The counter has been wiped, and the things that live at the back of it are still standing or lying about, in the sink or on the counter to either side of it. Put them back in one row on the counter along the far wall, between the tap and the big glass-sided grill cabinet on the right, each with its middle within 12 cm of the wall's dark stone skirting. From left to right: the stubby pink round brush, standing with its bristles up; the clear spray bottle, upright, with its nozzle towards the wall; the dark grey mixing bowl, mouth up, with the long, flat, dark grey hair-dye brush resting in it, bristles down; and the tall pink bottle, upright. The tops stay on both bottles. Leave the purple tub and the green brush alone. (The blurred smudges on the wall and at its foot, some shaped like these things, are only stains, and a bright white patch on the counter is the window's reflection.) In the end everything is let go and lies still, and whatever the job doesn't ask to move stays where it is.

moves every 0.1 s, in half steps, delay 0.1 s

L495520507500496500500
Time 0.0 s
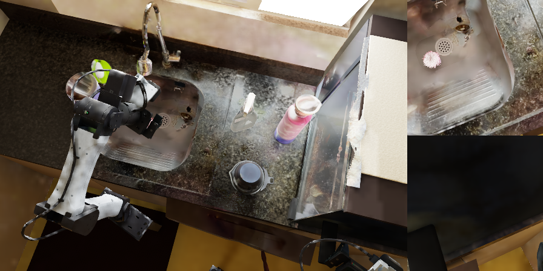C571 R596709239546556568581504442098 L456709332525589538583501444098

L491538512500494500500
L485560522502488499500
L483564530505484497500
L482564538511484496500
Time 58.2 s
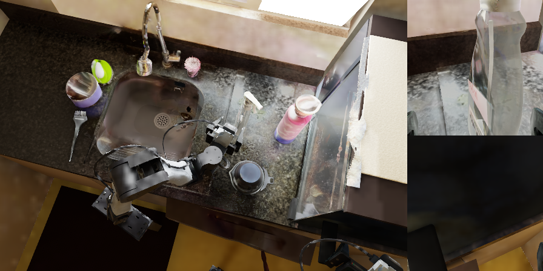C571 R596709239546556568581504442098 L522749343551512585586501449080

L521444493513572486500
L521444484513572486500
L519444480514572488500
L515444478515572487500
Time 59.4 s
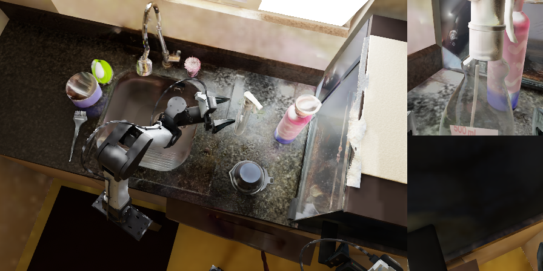C571 R596709239546556568581504442098 L520741351599502516516496401083

L492486486509540500500
L491488491509534500500
L488488495508532498500
L487486505508532498500
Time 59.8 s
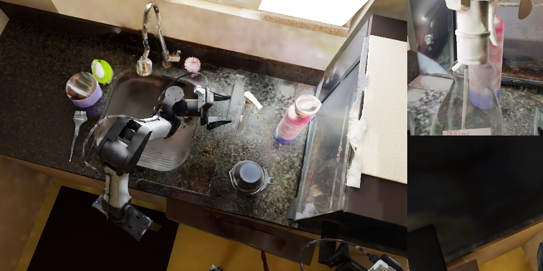C571 R596709239546556568581504442098 L520739351600501498498496400084

L484488509506530499500
L485486506506528499500
L488488500506520499500
L491494496504514500500
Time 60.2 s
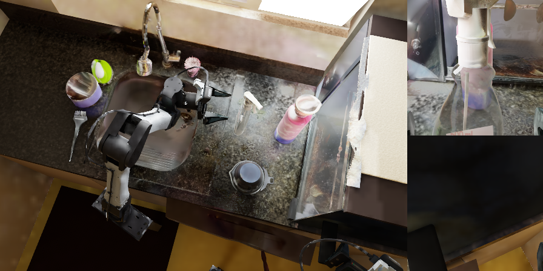C571 R596709239546556568581504442098 L518738353599500487487498401084

L494496497504508500500
L496494500506506499500
L495492503508504498500
L496492505507502496500
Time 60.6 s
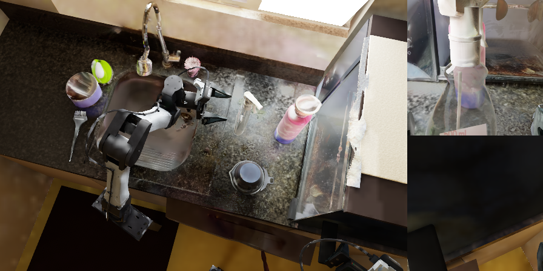C571 R596709239546556568581504442098 L518738352598501482482497402084

L496496505
L497498504
L500496500
L500494500
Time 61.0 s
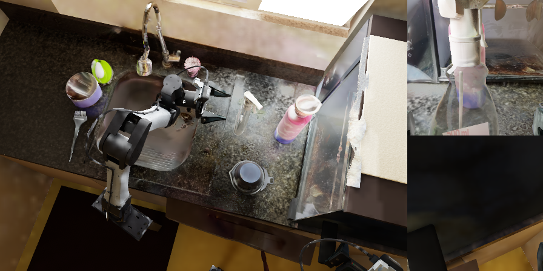C571 R596709239546556568581504442098 L517738352598500481481499402084

L500496500
hold
hold
hold
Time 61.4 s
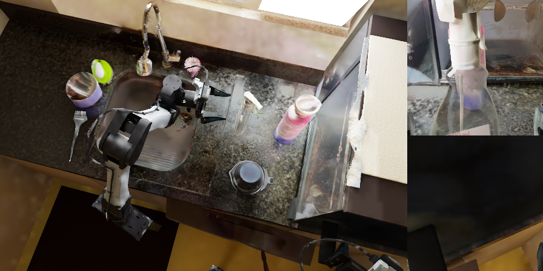C571 R596709239546556568581504442098 L517737352598499481481501402084

hold
hold
L530500504498504501500
L556500505498510501500
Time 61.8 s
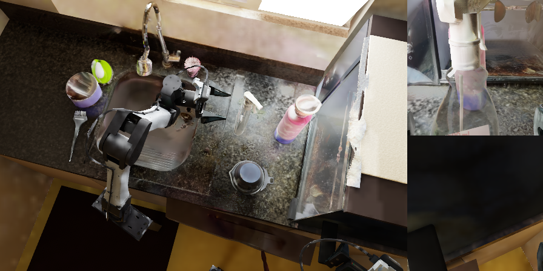C571 R596709239546556568581504442098 L517737352598499481481501402084

L556502505498510501500
L559508490495508503500
L553512484493504504500
L552508487493500504500
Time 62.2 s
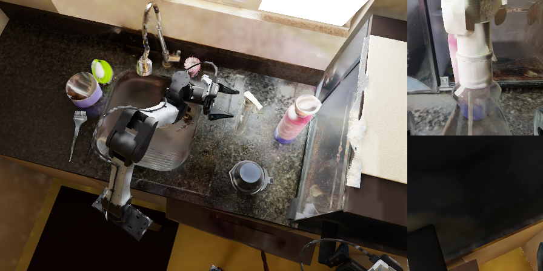C571 R596709239546556568581504442098 L525736353597499476476502403084

L548508491
L541508495495498503500
L531510499
L527510499
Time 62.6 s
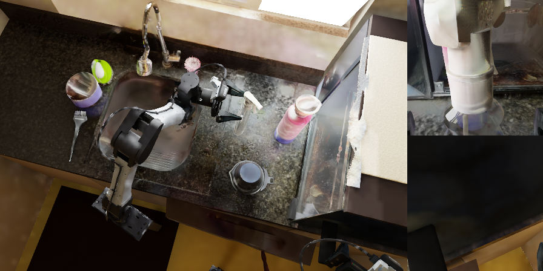C571 R596709239546556568581504442098 L531736351597499474474502403084

L526510497497496504500
L528508496
L529508495
L528508496
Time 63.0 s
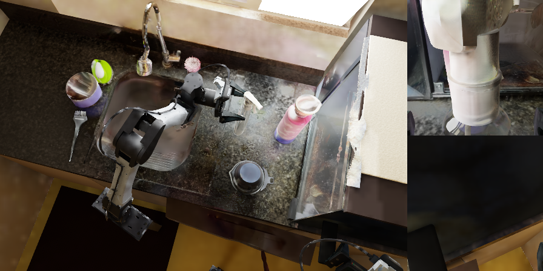C571 R596709239546556568581504442098 L534736351597499475475500403084

L521510497
L515510498
L511508499
L511508499
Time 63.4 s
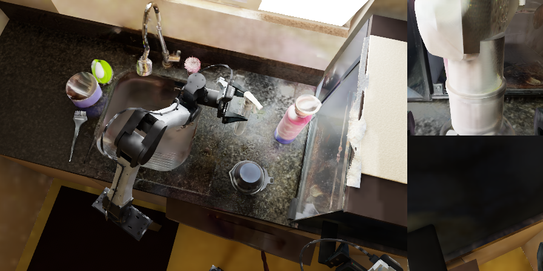C571 R596709239546556568581504442098 L536736351597499476476500403084

L508506498
L506504499
hold
hold
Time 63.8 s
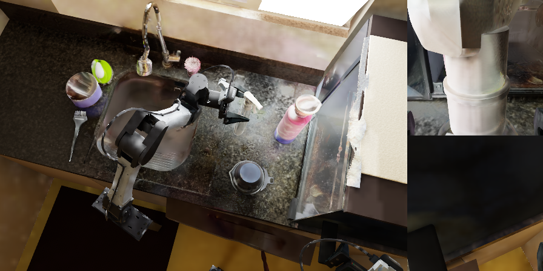C571 R596709239546556568581504442098 L537737350597500476476500403084

hold
hold
L500500500499500498460
L499500498499500498460
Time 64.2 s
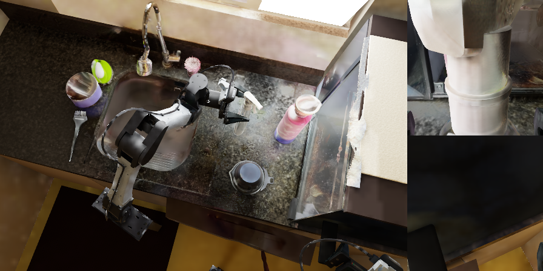C571 R596709239546556568581504442098 L537737351597500476476500403075

L499500498500500500464
L499498498500500500483
L499498498500500500484
L499498498498500501484
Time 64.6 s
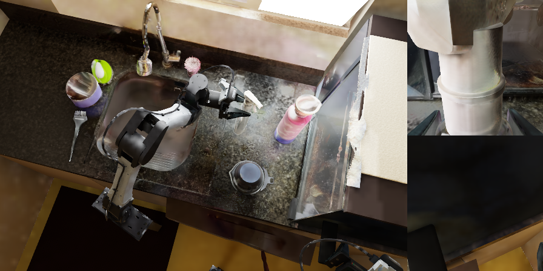C571 R596709239546556568581504442098 L537737351597500476476500403046

L499498498500500500484
L499488498
L499478498
L499454498
L499430498
L498432497
L497434495
L497440495508502493490
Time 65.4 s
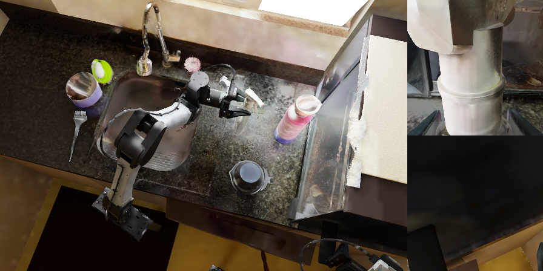C571 R596709239546556568581504442098 L537736351597502477477496403046

L498444497508502493490
L498444497509502492490
L498448497509500492490
L496460497508500493490
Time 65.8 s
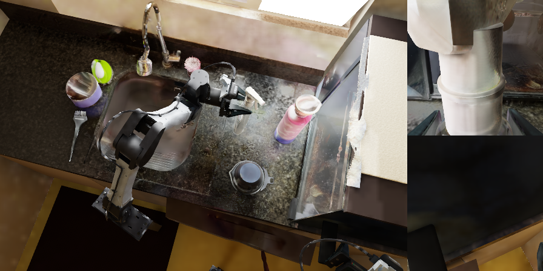C571 R596709239546556568581504442098 L537733351597502477477496403046

L497482499
hold
L500508500
L500508500
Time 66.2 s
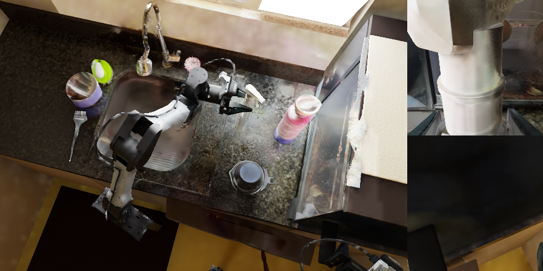C571 R596709239546556568581504442098 L537728351597500477477500403046

L501508502
L500508500
L501510502
L500510500
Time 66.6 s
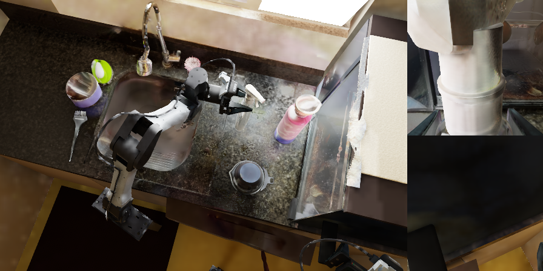C571 R596709239546556568581504442098 L537727351597500477477500403046

L500510500
L501510502
L500510500
L500510500
L500510500
L500510500
L500510500
L500510500
L500510500
L500510500
L500508500
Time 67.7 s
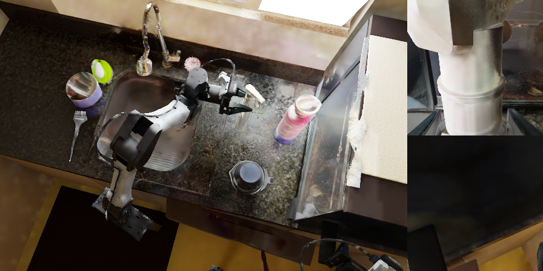C571 R596709239546556568581504442098 L537728351597500477477500403046

hold
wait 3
L497498506500494500490
L496498514500486500490
L491498525500472500490
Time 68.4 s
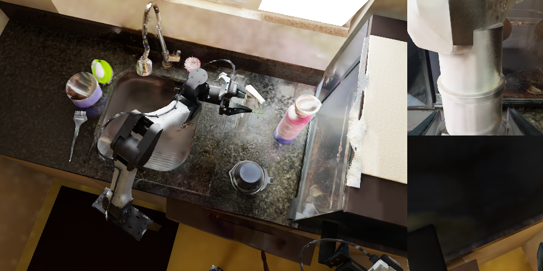C571 R596709239546556568581504442098 L537729351597500477477499403046

L488490536503458496490
L484476546506448494490
L481454552511444491490
L480438555513442490490
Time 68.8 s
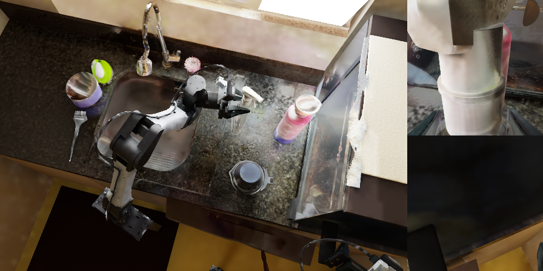C571 R596709239546556568581504442098 L535737355600504495495494400046

L480442555513442490490
L481446552511442491490
L482446549513442490490
L479444548512440489490
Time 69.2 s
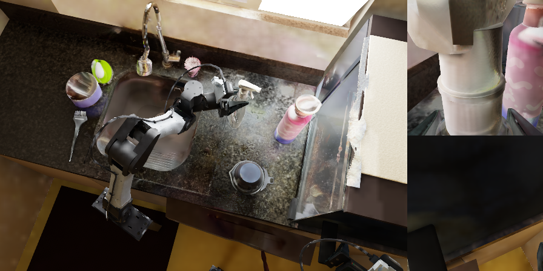C571 R596709239546556568581504442098 L533737362598505522522495403046

L476440548512440489490
L474442547512438489490
L473442545512438489490
L472442543512438489490
